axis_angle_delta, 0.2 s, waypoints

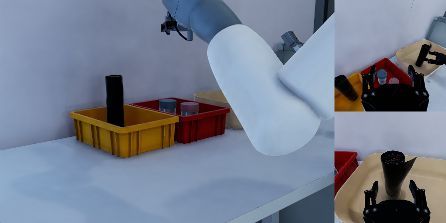R 620 -213 111, 95 15 -27, 15 -99 0, 71. L 590 121 286, 76 -61 -23, -63 -78 0, 72. Camera -151 797 290, 75 -63 -20, -64 -77 0

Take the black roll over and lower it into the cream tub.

right position: -5.4 -0.9 4.9; rotation: 0.02 -0.83 -0.56 0.2; gripper: 7.2
left position: 0.0 0.1 0.0; rotation: -0.64 -0.07 0.77 0.4; gripper: 7.2
